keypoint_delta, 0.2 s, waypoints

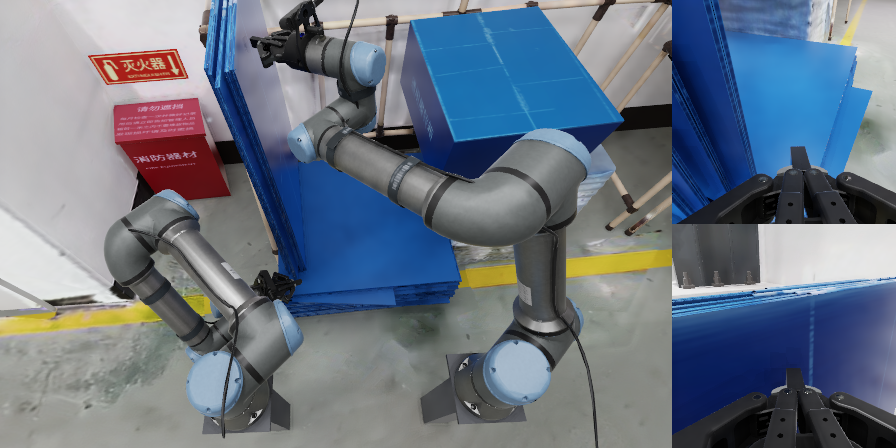R -195 523 804, -83 17 53, 54 0 84, 0. L -169 1311 540, 79 42 44, 49 -1 -87, 0. Camera 1677, -2 86 52, 100 2 0

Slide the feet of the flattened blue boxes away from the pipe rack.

R500500500500500500500500500 L480503500494503508498503500
